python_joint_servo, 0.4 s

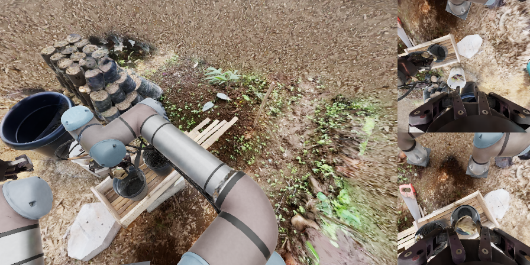R joints 130 -72 76 -87 -89 29, 363 237 360, -9 -7 -99, -21 98 -5, 54. L joints 103 -122 105 -97 -90 -10, 314 460 538, 41 10 -91, -38 92 -7, 40. Camera 4 -24 1112, 56 -6 -83, -12 -99 0
right.servo_j([2.277, -1.255, 1.325, -1.526, -1.561, 0.506])
right.gripper.move(0.054)
left.servo_j([1.797, -2.126, 1.827, -1.698, -1.565, -0.175])
left.gripper.move(0.040)

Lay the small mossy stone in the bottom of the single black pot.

right.servo_j([2.275, -1.245, 1.396, -1.606, -1.562, 0.506])
right.gripper.move(0.014)
